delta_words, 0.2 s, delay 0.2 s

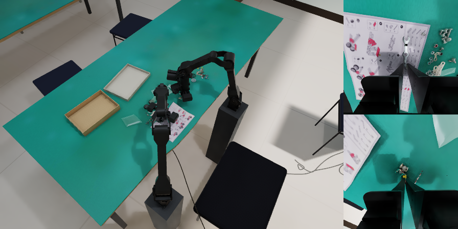R 78 1140 940, 4 100 -1, -19 2 98, 0. L -57 1141 762, 0 100 -3, -86 1 50, 6. Camera 1156, 0 82 57, 100 1 0

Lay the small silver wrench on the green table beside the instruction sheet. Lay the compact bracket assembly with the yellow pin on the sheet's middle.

R left 1 up 11 tipaway 0 close 1 L up 8 near 1 tipaway 0 close 5
